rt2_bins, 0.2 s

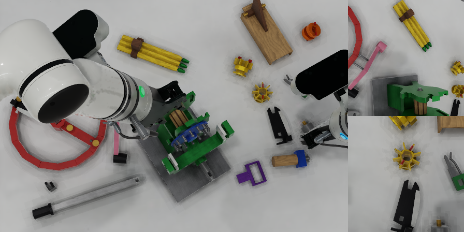R 359 -210 29, 15 7 -99, 42 -91 0, 33. L 378 50 198, 14 -34 -93, 40 -84 37, 28. Camera 165 64 935, 27 -3 -96, -11 -99 0

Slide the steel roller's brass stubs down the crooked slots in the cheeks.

0 128 128 125 128 128 128 112 128 128 128 128 128 128 140
